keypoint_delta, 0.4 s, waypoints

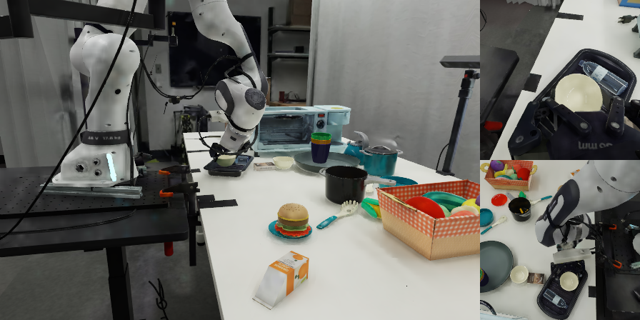R -58 300 1170, -30 69 66, 90 -2 44, 81. Camera 348, 0 25 97, 100 0 0

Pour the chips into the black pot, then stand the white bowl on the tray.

R506516491542502517473507477
